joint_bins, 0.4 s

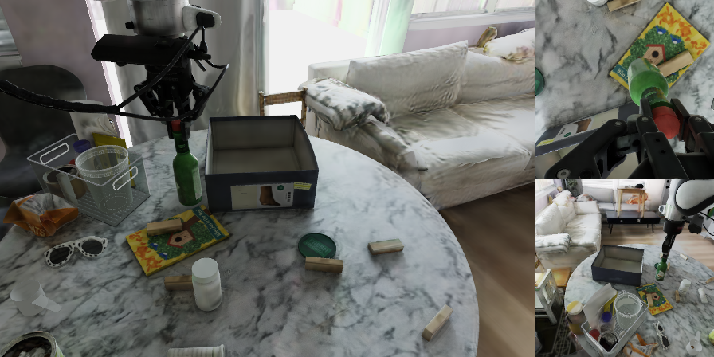R joints -5 12 1 -102 -3 115 -23, 618 -54 275, -2 -5 -100, -33 94 -4, 24. Camera 243 -503 576, 68 45 -58, 57 -82 2

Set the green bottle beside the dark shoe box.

118 138 123 136 131 130 113 0
